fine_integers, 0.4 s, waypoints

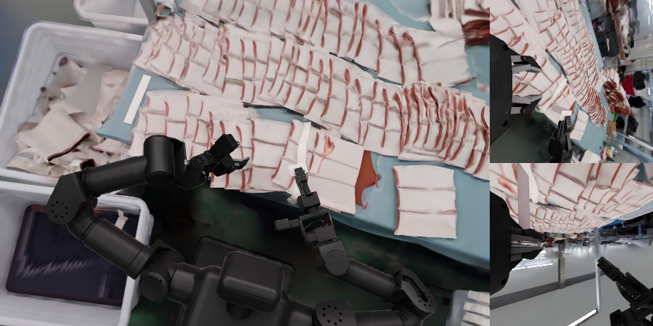R 419 -64 301, 83 55 -4, 5 0 100, 9. L 411 136 361, 57 -48 -67, -64 -77 0, 49. Camera 151 39 1454, 21 6 -98, 31 -95 0
41942,-6353,30082,9215,16608,16157,914,41109,13569,36060,24806,-8917,11090,4938

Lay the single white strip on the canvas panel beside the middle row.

42554,-12663,29697,10407,16054,15299,0,39882,16652,35850,25054,-8050,11575,4982
